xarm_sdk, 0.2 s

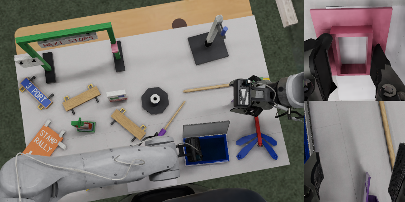R 369 -229 150, 15 69 -71, 98 -21 0, 65. L 237 1 18, 0 0 -100, -100 1 0, 33. Camera 225 27 1186, 17 -3 -99, -17 -98 0
right.set_servo_cartesian([368.7, -228.8, 150.1, -179.8, -44.8, 77.5])
right.set_gripper_position(462)
left.set_servo_cartesian([236.8, 1.4, 18.0, -179.7, 0.1, -90.8])
left.set_gripper_position(233)

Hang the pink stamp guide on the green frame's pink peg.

right.set_servo_cartesian([368.8, -228.6, 150.1, -179.8, -44.8, 77.5])
right.set_gripper_position(466)
left.set_servo_cartesian([237.0, 1.8, 21.6, -179.8, 0.1, -90.8])
left.set_gripper_position(101)
